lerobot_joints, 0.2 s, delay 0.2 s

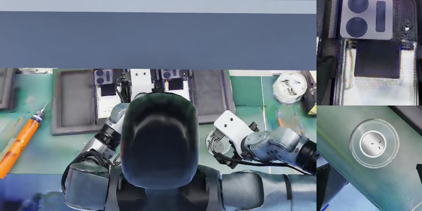R joints -11 -94 14 -53 87 49 -9, 150 -155 106, 26 29 -92, 73 -68 -1, 81. L joints -34 16 -27 -3 -65 41 66, 320 71 29, 65 9 -76, 14 -99 0, 81. Camera -97 8 1044, 34 1 -94, 4 -100 0
{"right_j1.pos": -10.6, "right_j2.pos": -94.3, "right_j3.pos": 13.9, "right_j4.pos": -52.9, "right_j5.pos": 87.3, "right_j6.pos": 48.7, "right_j7.pos": -8.9, "right_grip.pos": 99, "left_j1.pos": -33.7, "left_j2.pos": 15.7, "left_j3.pos": -27.1, "left_j4.pos": -3.5, "left_j5.pos": -65.1, "left_j6.pos": 41.1, "left_j7.pos": 66.5, "left_grip.pos": 99}

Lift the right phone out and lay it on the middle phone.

{"right_j1.pos": -10.6, "right_j2.pos": -94.3, "right_j3.pos": 13.9, "right_j4.pos": -52.9, "right_j5.pos": 87.3, "right_j6.pos": 48.7, "right_j7.pos": -8.9, "right_grip.pos": 100, "left_j1.pos": -35.9, "left_j2.pos": 15.5, "left_j3.pos": -23.6, "left_j4.pos": -9.1, "left_j5.pos": -72.6, "left_j6.pos": 47.2, "left_j7.pos": 75.3, "left_grip.pos": 100}
